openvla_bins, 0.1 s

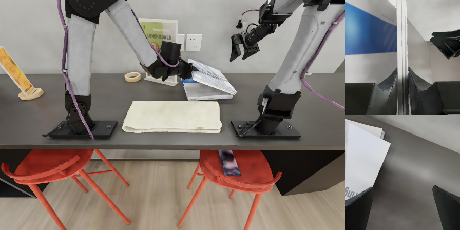R 354 -311 703, -28 12 95, 92 -25 30, 87. L 115 -222 649, 60 -32 74, 34 -73 -59, 12. Camera 343, 0 -77 -64

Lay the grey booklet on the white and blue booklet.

128 128 128 128 128 128 255 128 128 127 127 129 129 0
